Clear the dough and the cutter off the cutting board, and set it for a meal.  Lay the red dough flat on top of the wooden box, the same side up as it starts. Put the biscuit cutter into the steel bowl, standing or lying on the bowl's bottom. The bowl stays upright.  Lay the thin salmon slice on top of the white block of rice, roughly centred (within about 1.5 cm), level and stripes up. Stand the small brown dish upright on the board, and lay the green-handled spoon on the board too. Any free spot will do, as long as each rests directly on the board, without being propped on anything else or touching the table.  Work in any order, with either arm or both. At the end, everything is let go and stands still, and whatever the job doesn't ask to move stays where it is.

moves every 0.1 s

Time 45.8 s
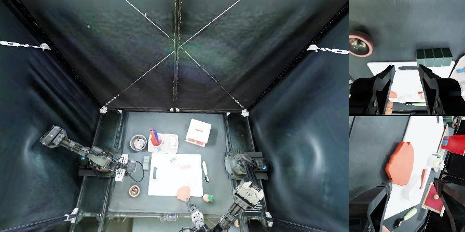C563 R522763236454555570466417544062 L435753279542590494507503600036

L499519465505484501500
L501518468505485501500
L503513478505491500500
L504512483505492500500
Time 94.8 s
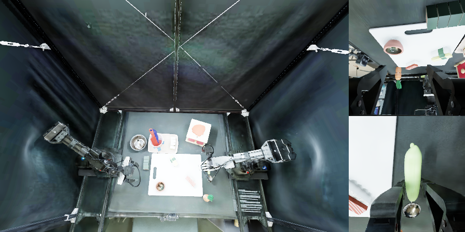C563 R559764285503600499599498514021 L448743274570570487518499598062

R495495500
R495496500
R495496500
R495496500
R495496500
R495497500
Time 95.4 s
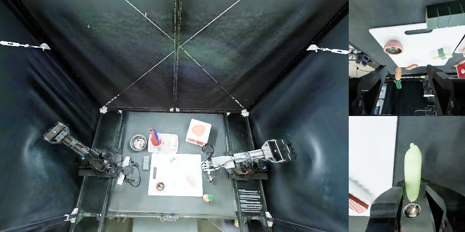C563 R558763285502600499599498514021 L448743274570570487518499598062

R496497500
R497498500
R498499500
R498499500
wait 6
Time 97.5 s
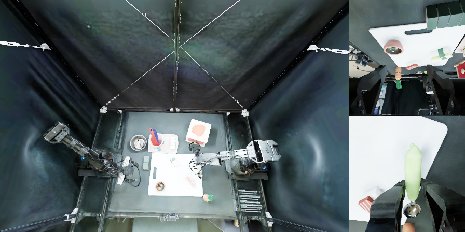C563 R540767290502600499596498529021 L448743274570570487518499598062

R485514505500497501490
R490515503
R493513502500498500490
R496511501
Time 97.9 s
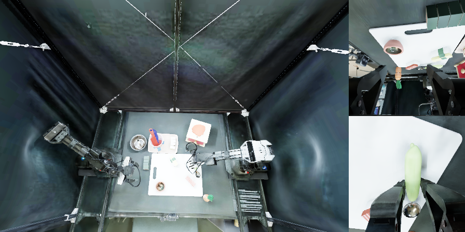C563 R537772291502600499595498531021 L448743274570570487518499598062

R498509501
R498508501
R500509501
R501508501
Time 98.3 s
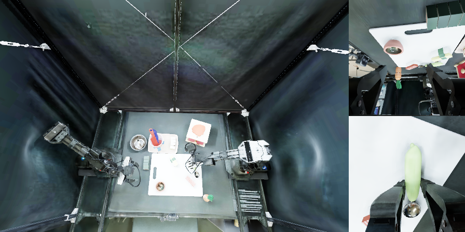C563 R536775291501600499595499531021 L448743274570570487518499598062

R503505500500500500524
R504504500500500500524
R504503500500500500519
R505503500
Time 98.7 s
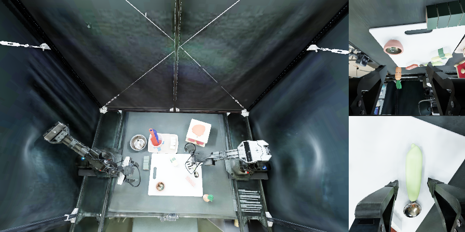C563 R535775291500600499595500531043 L448743274570570487518499598062

R506503499
R506502499
R505502500
R503500500
R501499500
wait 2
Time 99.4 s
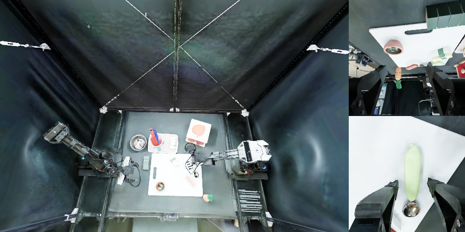C563 R536775291501600499595499531043 L448743274570570487518499598062

hold
hold
R500488500
R500477500
R509460500500500501519
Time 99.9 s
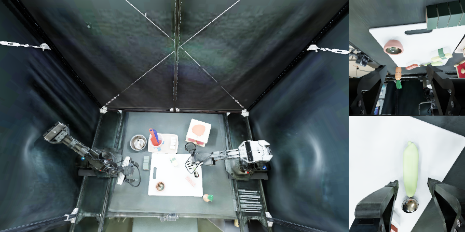C563 R537771292503600499595498531047 L448743274570570487518499598062

R518449500500500501519
R530447500500500501511
R538451499
R538462500
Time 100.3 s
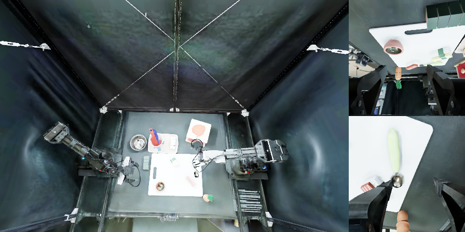C563 R545753292501600499595500531062 L448743274570570487518499598062

R534472499
R522486500
R512496500
R507501500
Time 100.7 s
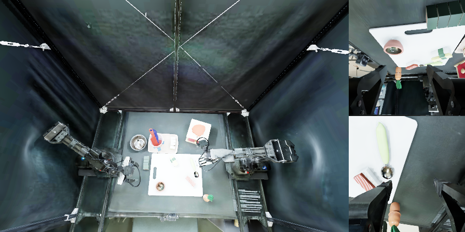C563 R551747292501600499595500531062 L448743274570570487518499598062

R505503500
R505503499
R504503499
R504503499
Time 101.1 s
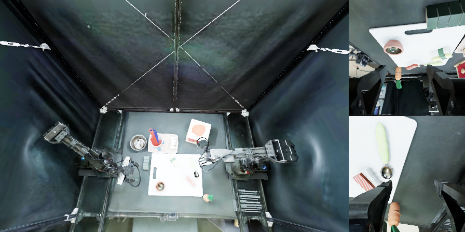C563 R551747292501600499595500531062 L448743274570570487518499598062

R504502499
R504503499
R504503499
R504503500
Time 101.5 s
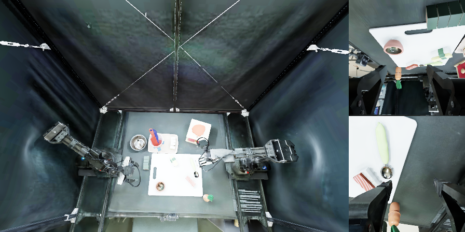C563 R551747292501600499595500531062 L448743274570570487518499598062

R504503500
R504503499
R504503500
R504503500
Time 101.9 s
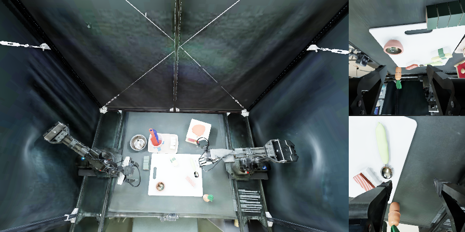C563 R551747292501600499595500531062 L448743274570570487518499598062

R504503499
R504503499
R504503500
R504503500
R504503499
R504502500
R504503500
R504503499
R504502499
done
